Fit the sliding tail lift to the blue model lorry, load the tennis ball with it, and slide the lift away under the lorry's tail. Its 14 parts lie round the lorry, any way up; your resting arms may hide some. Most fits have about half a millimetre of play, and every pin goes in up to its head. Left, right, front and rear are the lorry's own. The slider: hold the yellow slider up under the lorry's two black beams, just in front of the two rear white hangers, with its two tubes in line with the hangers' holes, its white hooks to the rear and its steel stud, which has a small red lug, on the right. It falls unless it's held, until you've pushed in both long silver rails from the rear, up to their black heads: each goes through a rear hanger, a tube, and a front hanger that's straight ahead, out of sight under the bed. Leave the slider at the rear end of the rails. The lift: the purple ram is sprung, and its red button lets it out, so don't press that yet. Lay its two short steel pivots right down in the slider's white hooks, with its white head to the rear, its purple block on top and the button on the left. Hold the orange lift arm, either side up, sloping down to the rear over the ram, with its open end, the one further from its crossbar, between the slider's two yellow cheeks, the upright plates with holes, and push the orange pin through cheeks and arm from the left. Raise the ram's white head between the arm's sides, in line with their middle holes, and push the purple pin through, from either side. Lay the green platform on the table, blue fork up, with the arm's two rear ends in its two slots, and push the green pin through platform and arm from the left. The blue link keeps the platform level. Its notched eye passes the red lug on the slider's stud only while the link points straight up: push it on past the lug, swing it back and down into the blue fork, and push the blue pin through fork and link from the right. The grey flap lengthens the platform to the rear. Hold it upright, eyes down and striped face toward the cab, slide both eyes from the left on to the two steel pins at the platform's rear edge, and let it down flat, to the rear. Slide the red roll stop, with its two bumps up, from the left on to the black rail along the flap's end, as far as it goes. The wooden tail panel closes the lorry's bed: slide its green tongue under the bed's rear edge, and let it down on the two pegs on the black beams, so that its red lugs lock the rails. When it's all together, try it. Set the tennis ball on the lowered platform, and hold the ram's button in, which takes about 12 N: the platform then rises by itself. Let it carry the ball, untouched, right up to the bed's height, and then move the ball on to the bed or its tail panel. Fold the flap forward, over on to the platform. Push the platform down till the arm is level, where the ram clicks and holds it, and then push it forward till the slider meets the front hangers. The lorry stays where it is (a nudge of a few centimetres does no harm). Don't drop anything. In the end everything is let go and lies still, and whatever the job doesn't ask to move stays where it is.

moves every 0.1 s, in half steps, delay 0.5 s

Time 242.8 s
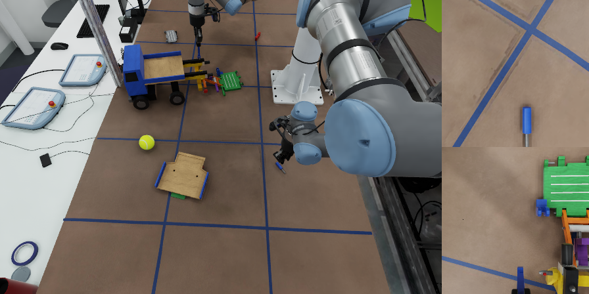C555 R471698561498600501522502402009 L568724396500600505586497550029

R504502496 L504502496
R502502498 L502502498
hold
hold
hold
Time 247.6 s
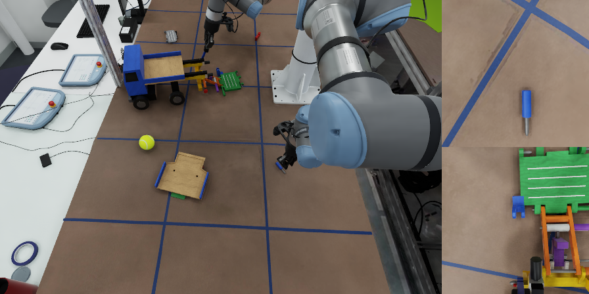C555 R482700552475597496518500402009 L571726391500600501587500549029

R530548509497500516491
R526550507497500516491
R520550507497500516491
R518552505497500516491
R512554505499500516491
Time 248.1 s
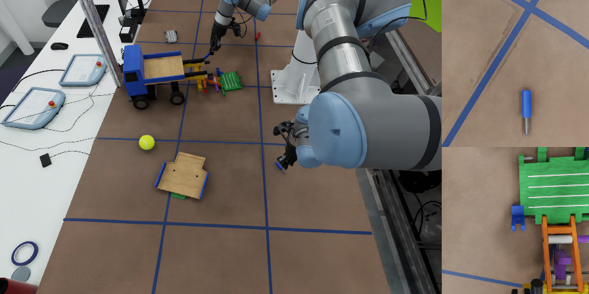C555 R488706553467594494518500402009 L571726391500600501587500549029

R508556506499500516491
R504558504499500516491
R500558504497500516491
R494558502497500516491
R490556502497500516491
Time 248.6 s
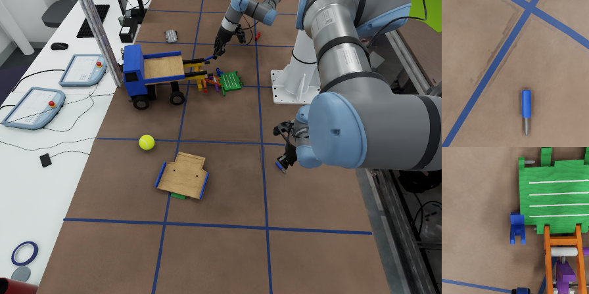C555 R492712553461592492518499402009 L571726391500600501587500549029

R488550503499500514491
R488544503499500512491
R490530502498500508491
R494520502
R496512504
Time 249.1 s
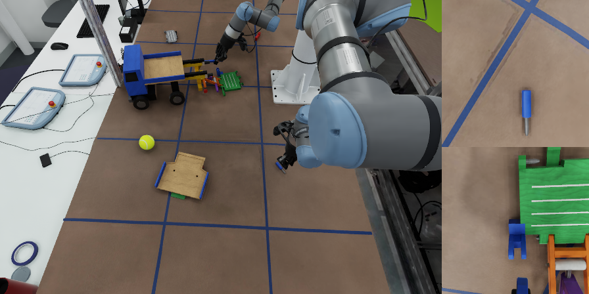C555 R493721553453588491518500402009 L571726391500600501587500549029

R498506504
R498504504
R498502504
R500502504
hold
